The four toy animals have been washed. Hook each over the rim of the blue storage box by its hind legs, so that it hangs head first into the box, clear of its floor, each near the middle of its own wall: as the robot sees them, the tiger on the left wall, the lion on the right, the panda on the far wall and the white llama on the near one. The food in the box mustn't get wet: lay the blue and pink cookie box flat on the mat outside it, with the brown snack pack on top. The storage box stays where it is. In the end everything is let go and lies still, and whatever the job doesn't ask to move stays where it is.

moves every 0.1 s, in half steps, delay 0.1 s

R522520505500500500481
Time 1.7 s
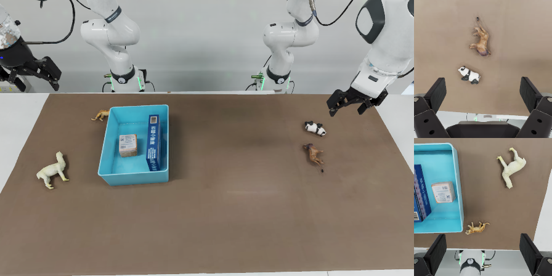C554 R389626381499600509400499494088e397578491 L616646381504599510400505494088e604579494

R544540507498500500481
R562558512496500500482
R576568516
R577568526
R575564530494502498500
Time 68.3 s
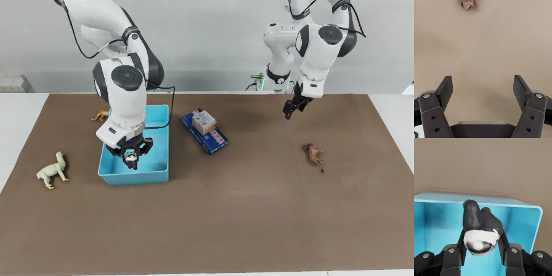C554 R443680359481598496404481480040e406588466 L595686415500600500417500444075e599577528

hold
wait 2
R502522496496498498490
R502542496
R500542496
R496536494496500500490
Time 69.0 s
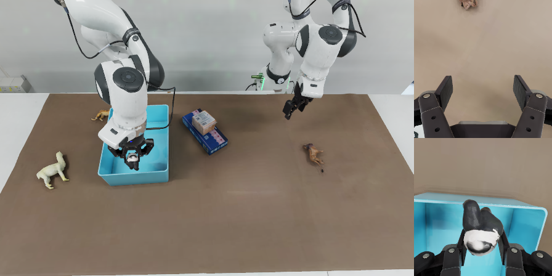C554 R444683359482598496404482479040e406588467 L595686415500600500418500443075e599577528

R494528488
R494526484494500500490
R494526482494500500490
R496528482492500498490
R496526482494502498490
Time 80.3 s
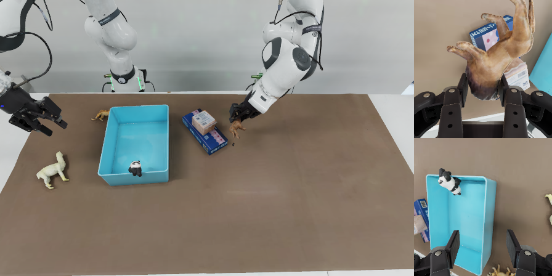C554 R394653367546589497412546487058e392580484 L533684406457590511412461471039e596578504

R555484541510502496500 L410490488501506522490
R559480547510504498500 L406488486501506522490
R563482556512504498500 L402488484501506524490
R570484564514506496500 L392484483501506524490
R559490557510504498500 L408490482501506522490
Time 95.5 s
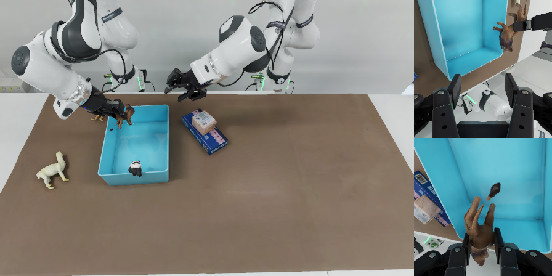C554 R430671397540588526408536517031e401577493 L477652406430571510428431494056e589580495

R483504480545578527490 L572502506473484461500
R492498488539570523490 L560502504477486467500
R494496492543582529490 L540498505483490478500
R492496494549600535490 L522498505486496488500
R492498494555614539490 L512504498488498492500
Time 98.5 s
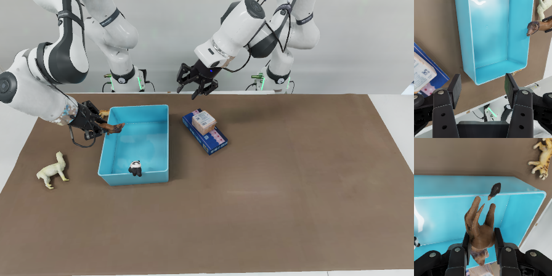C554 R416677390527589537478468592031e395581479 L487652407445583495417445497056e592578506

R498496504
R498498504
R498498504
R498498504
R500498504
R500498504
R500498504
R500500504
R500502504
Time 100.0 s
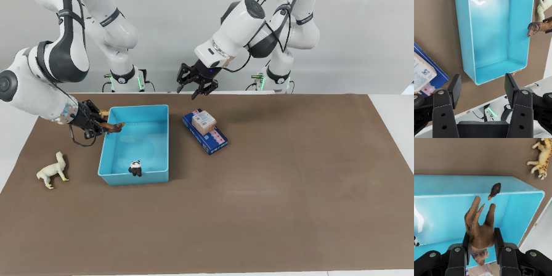C554 R416676390527589537478468592031e396581479 L487652407445583495417445497056e592578506

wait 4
R496526498502498502490
R494548498504494504490
R494558496502494504490
R498560490502494504490
R502556488
R502552486
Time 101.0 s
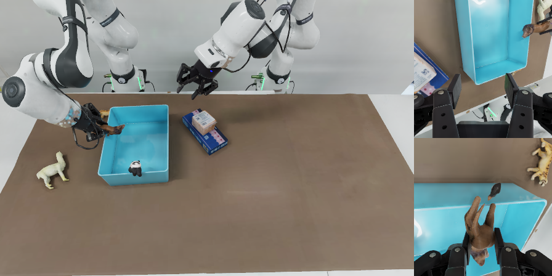C554 R414682392523589538478467592031e396582478 L487652407445583495417445497056e592578506

R504542486498494508490
R506536488498492516490
R510530488497490522490
R514526488497490524490
R512524488497492522490
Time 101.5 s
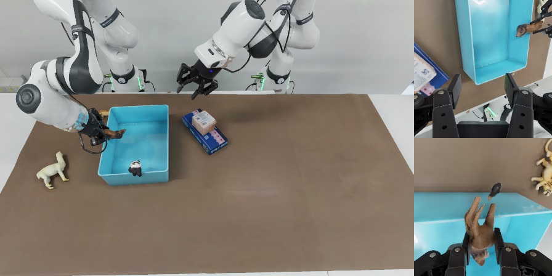C554 R414688392514591538476465591031e396582476 L487652407445583495417445497056e592578506

R512524488497492520490
R510524488498492518490
R510524488498492518490
R508524488498492518490
R508526488496494518490
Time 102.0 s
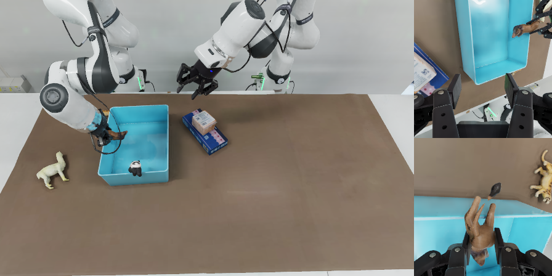C554 R415690392500593537476464590031e399582476 L487652407445583495417445497056e592578506

R508526488496494518490
R508526488498492518490
R506522488498494512490
R504520488500498508490
R502518488
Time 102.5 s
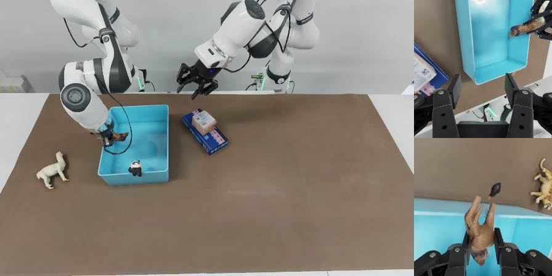C554 R416692392489593535475463590031e400582476 L487652407445583495417445497056e592578506

R502516486
R502516486
R502516486
R502514486
R502514486
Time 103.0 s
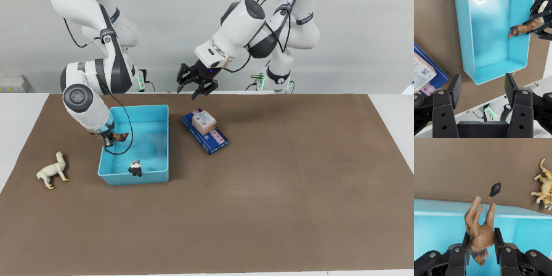C554 R416692392488593535476463590031e400582476 L487652407445583495417445497056e592578506

R502514486
R502514486
R502514486500500500520
R502514486500500500520
R502514486500500500520
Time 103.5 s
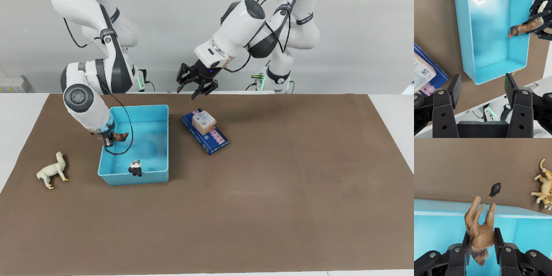C554 R416692392487593535476463590034e400583476 L487652407445583495417445497056e592578506

R502514488500500498512
R504506492
R504498494
R502492496
R500490498
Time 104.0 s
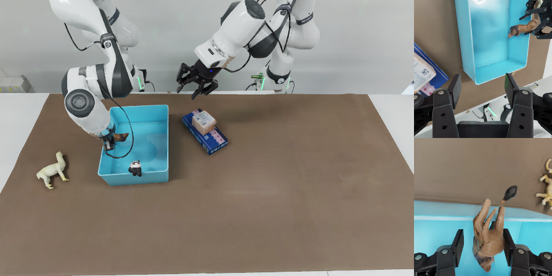C554 R417695390488593535476463590051e400584474 L487652407445583496417445497056e592578506

R500492502
R500494504
R500496506
R500496508
R500496506
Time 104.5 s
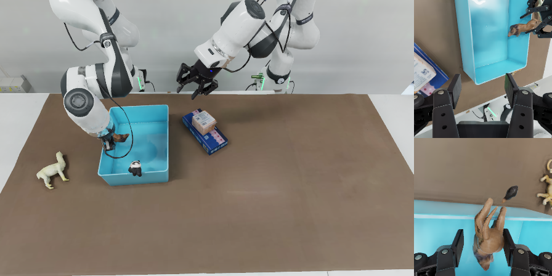C554 R417694390488593534476464590051e400584474 L487652407445583496417445497056e592578506

R500496506
R500498504
R506456488
R511414472
R505386476498500494492
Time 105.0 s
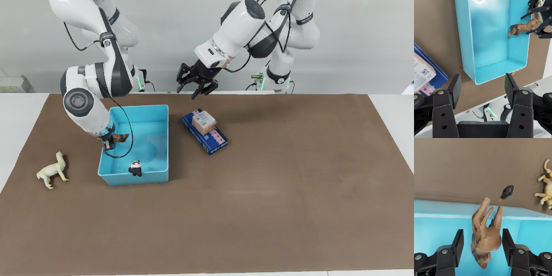C554 R417692390488593535476463590051e400583474 L487652407445583496417445497056e592578506

R496376486496500490492
R481424522496500482493
R471474553497500476500
R460514575497502472500
R456540587495502472500
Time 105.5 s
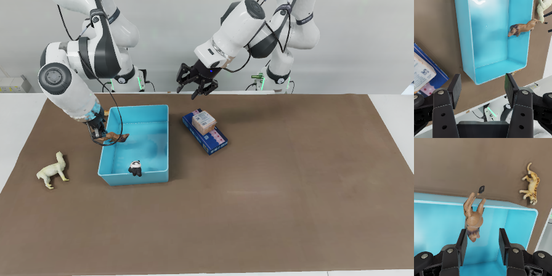C554 R414675389493594534474465590042e400581480 L487652407445583496417445497056e592578506

R456550591491502472500
R458552591489502474500
R460548591489502474500
R460546591487502474500
R460544589487504474500
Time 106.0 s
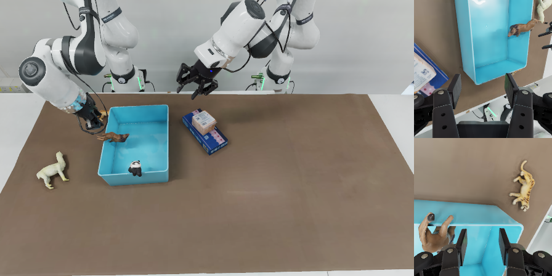C554 R405683404508594534470470590042e400577493 L487652407445583496417445497056e592578506

R460544587485504474500
R462544585485504474500
R466540579485504474500
R477530559487502480500
R483526548486502484500
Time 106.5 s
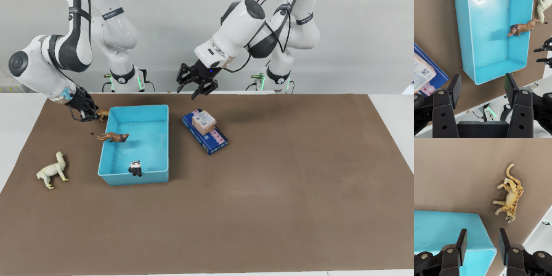C554 R396691419522593530467478592042e401576504 L487652407445583496417445497056e592578506

R487522540486502486500
R491522536488504486500
R491518532488504486500
R491516526488504488500
R494512520488502490500
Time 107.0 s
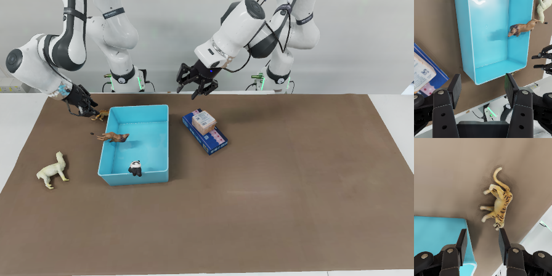C554 R393694427529591529466482592042e402576508 L487652407445583496417445497056e592578506

R496512516488502490500
R498510516488502492500
R498510516488504492500
R500510516488504492500
R502506510488504492500
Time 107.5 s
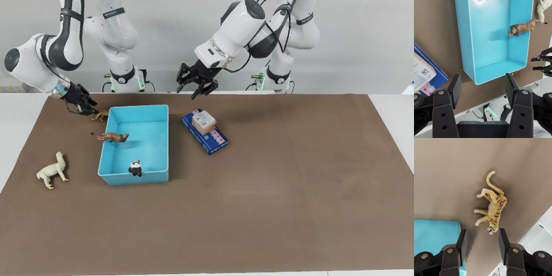C554 R391696430532591528466484593042e401575509 L487652407445583496417445497056e592578506

R504504506490502494500
R504502502490502494500
R506502500490502496500
R506502500490502496500
R506502500490502496500
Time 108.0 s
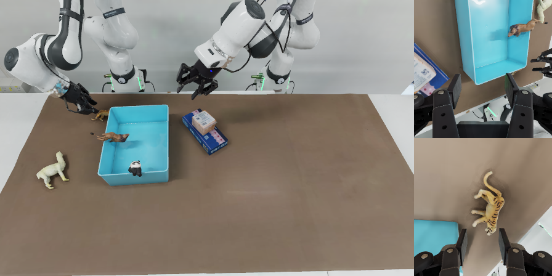C554 R390697431533590527466485593042e402576511 L487652407445583496417445497056e592578506

R504502502492502496500
R502500502494502498500
hold
hold
hold
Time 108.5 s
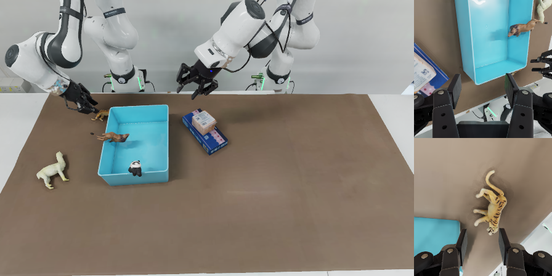C554 R391697431535591523467490594042e402576513 L487652407445583496417445497056e592578506

hold
hold
hold
hold
hold
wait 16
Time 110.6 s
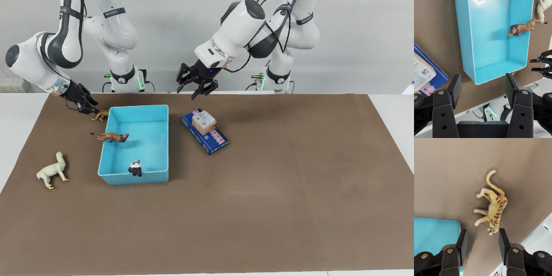C554 R391697431535591523467490594042e402576513 L487652407445583496417445497056e592578506

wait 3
R507508522496500488500
R515516544491500476500
R522530565485500466500
R526538577481500462500
R536548567481502466500
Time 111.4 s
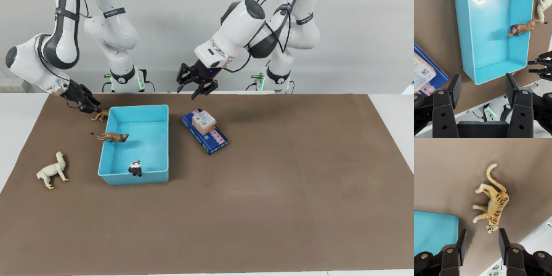C554 R393699433543588520466495594042e401576513 L487652407445583496417445497056e592578506

R543552551483502476500
R539546537486502486500
R537542527492500494500
R534538519494500498500
R530536515
